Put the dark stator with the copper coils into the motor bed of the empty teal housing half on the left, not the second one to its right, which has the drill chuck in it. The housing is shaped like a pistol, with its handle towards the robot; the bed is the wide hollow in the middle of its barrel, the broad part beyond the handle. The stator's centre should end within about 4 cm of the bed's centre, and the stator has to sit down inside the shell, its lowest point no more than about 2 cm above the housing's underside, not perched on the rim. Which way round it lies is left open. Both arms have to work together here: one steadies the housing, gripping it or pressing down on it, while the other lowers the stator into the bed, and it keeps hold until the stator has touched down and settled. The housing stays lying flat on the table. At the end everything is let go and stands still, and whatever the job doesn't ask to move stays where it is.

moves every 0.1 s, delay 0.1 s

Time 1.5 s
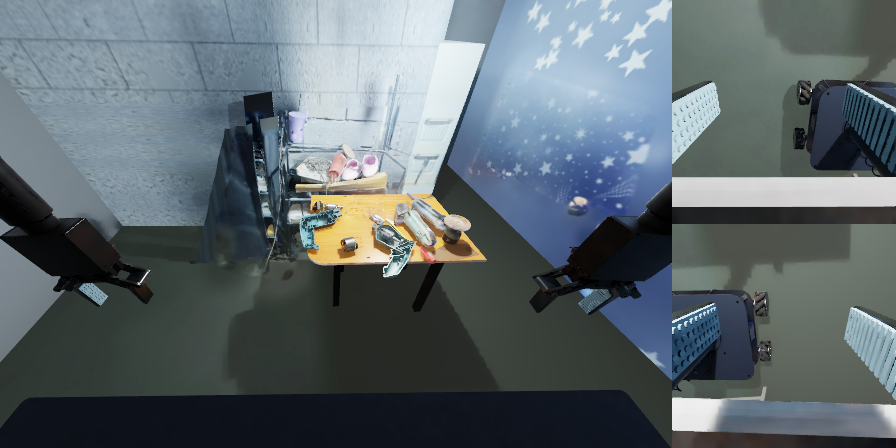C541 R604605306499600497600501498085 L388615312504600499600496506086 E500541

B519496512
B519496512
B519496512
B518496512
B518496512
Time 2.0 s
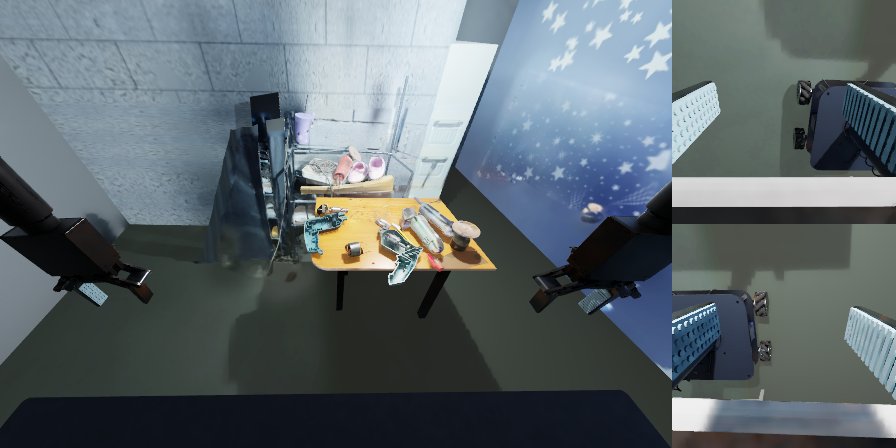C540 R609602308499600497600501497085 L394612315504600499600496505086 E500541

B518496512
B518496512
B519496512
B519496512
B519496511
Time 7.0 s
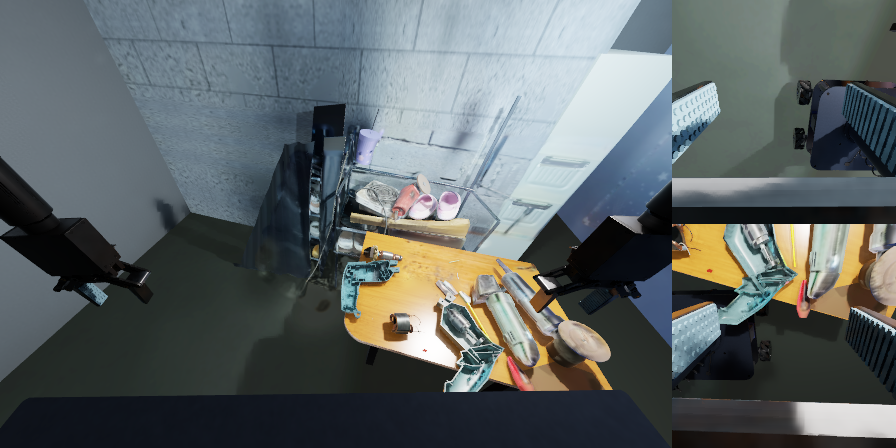C541 R608603309499600497600501498085 L392613315504600499600496506086 E500541

B519498512
B514499509
B509499505
hold
hold
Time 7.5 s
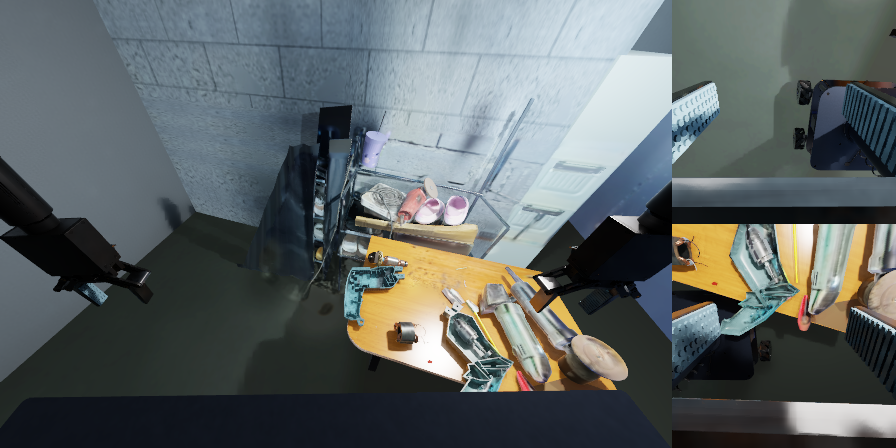C541 R608604308499600497600501498085 L392615315504600499600496505086 E500541

hold
hold
L500500502
L503503507501500502500
L507506514501499504500
L511509520502499506500
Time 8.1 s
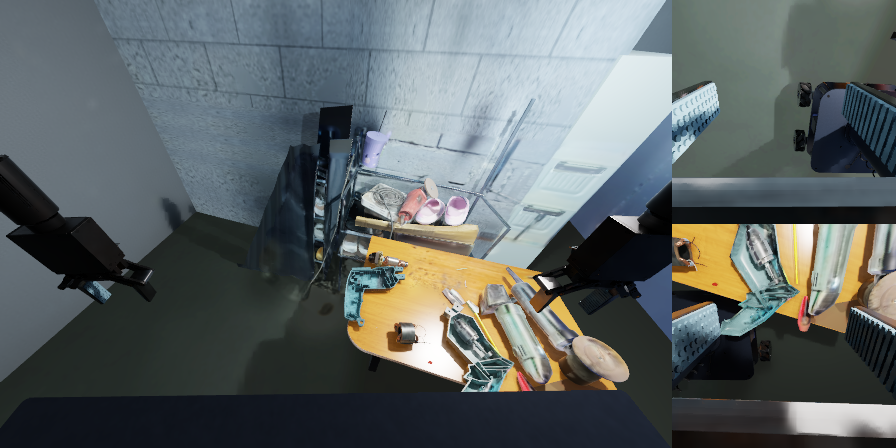C541 R608604307499600497600501498085 L393615317502600500600498506086 E500541

L517512525503500507500
L524515529504501507500
L531518531505502507500
L539521532506503507500
L549524531508503506500
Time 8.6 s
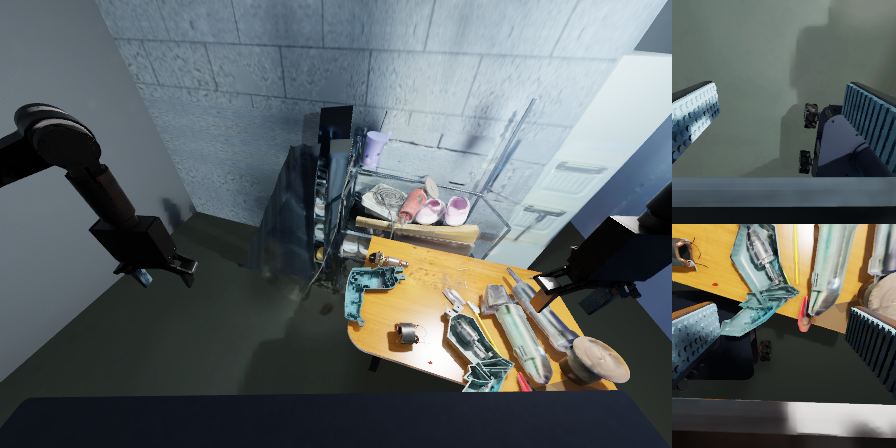C541 R608604307499600497600501497085 L405623332489599508599510506086 E500541

L559526527508504504500
L566527523508506502500
L574527516508507500500
L578527509508506498500
L582526500507507497500
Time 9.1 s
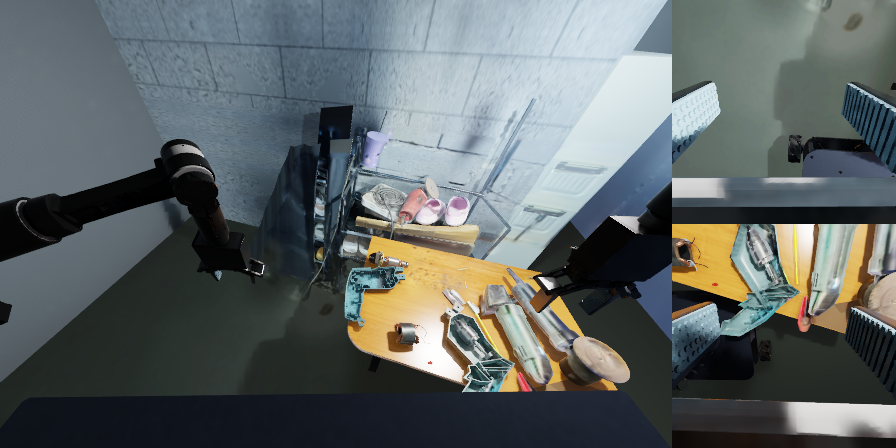C541 R608604307499600497600501497085 L439637345486596524599514501086 E500541

L583523492506508496500
L580521486506507495500
L574518481505506494500
L565514479503506494500
L553510480502505495500
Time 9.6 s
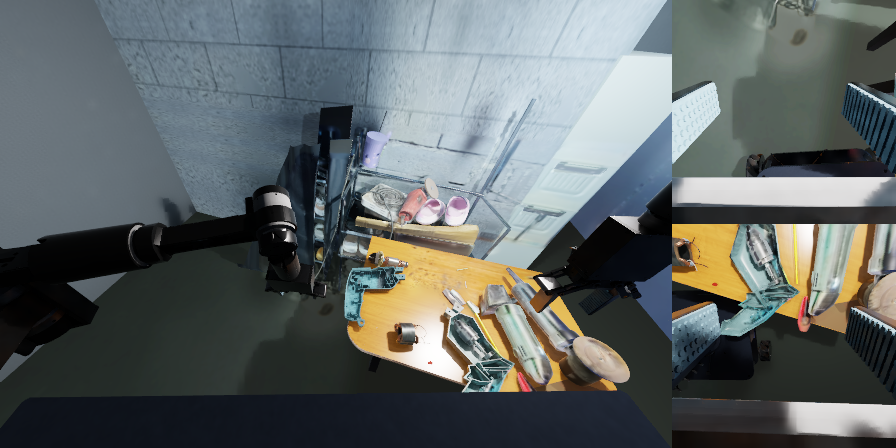C541 R608604307499600497600501497085 L480649341498594535600505492086 E500541

L538506484501503496500
L523503490501502497500
L509501496
hold
hold
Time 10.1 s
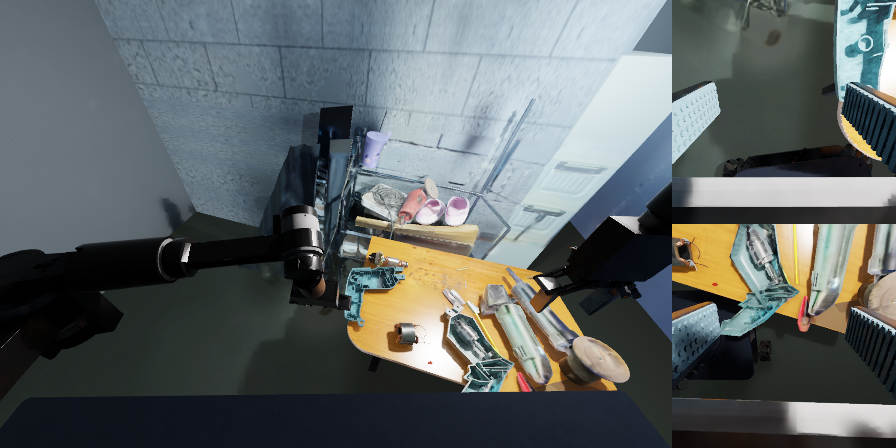C541 R608604307499600497600501497085 L494651336505593537599500488086 E500541

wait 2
R498502503
R492510513500500498500
R483522523500500495500
R473534530500499494500
R462545532501497495500
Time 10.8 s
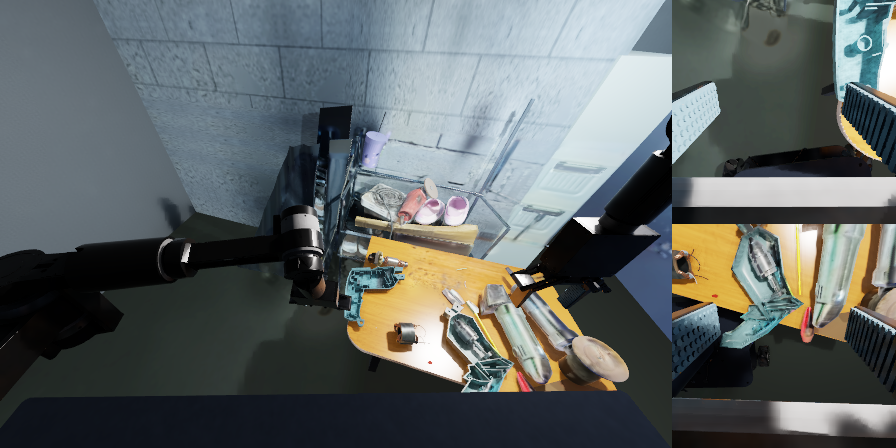C541 R603611314504600497600496497085 L494651336505593537599500488086 E500541

R449554529501495497500
R437559522501494499500
R430561512501493501500
R427558501500493503500
R432549493499494505500
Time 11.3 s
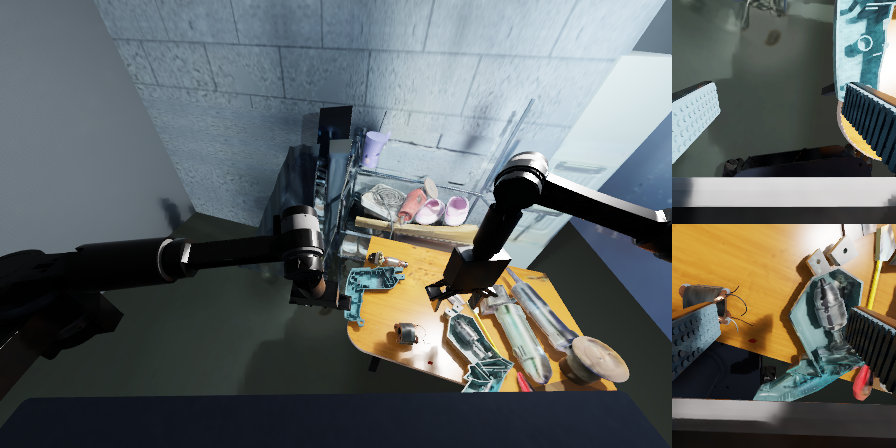C541 R572640326506600500600494505085 L494651336505593537599500488086 E500541

R445537489499495505500
R467521491500497503500
R487508496
R497502499
hold
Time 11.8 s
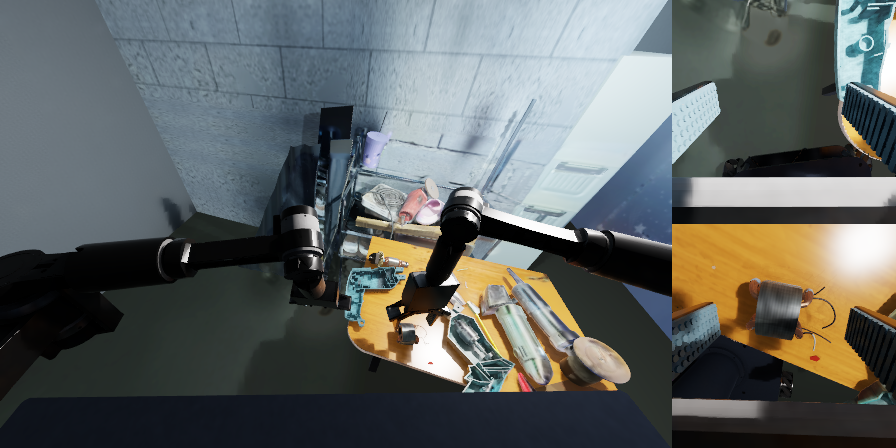C541 R552654323501600500599499511085 L494651336505593537599500488086 E500541

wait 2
R500503500500501500490
R499506499500503500490
R499507499500503500492
R499506499500502500500
R499506499500503500500
